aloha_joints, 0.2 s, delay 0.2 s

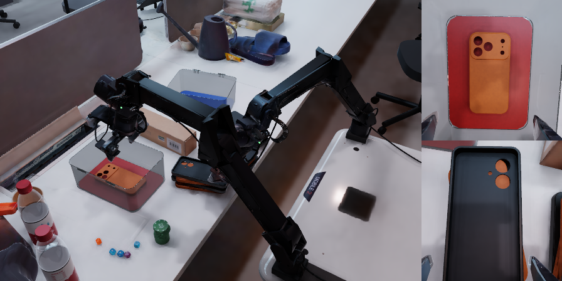R joints 65 133 114 -50 28 48, 291 152 73, 53 12 -84, 21 -98 0, 88. L joints -2 132 138 -75 -3 -6, 523 286 142, 32 2 -95, 6 -100 0, 87. Camera -120 866 853, 40 -66 -63, -85 -52 0
[-0.043, 2.311, 2.411, -1.304, -0.044, -0.098, 0.98, 1.140, 2.313, 1.992, -0.874, 0.484, 0.835, 0.99]

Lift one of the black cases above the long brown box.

[-0.043, 2.310, 2.411, -1.304, -0.044, -0.098, 1.00, 1.140, 2.306, 1.944, -0.824, 0.512, 0.835, 1.00]
